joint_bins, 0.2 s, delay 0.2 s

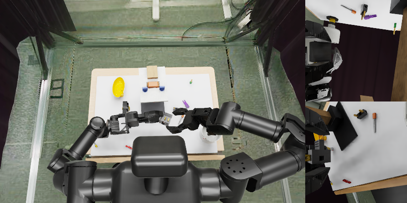R joints -57 -74 79 -135 108 -43 1, 306 -92 179, 20 62 -76, -90 43 12, 81. L joints -11 35 -36 -86 113 54 -18, 331 -44 181, 9 -100 0, 14 2 99, 48. Camera 3 16 1334, 34 -1 -94, -2 -100 1

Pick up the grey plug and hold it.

128 128 128 128 128 128 128 107 128 128 128 128 128 128 128 81
